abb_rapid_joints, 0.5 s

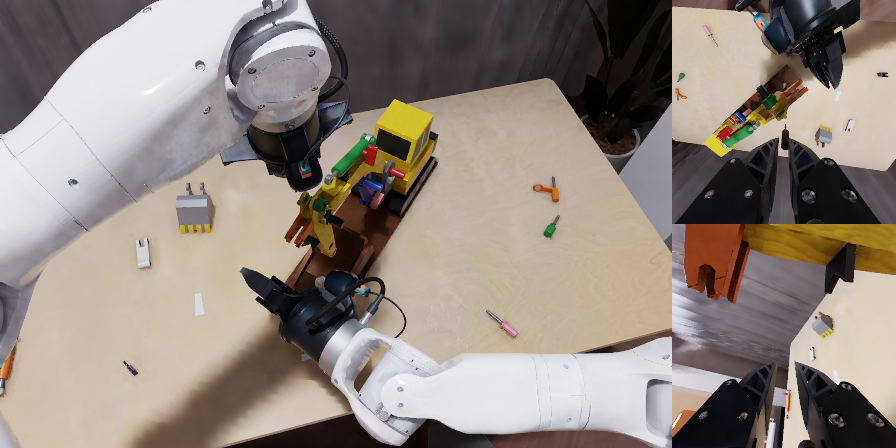R joints -58 -56 10 -111 107 -37 -14, 420 103 176, 80 59 -10, 13 -33 -94, 21. L joints -11 -66 -3 -85 1 -22 -89, 487 25 318, 23 -5 -97, -12 99 -8, 9. Camera 84 62 819, 52 -12 -84, -23 -97 0
T_ROB_R: MoveAbsJ [-58.1,-55.9,10.0,-110.9,106.8,-36.9,-13.5], vmax, fine, tool0;
T_ROB_R: g_MoveTo 20.9;
T_ROB_L: MoveAbsJ [-11.4,-65.9,-2.8,-84.8,1.2,-22.0,-89.2], vmax, fine, tool0;
T_ROB_L: g_MoveTo 8.9;

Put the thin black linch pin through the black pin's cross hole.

T_ROB_R: g_MoveTo 21.8;
T_ROB_L: MoveAbsJ [-17.5,-69.5,6.7,-83.6,-1.9,-21.8,-84.5], vmax, fine, tool0;
T_ROB_L: g_MoveTo 0.0;
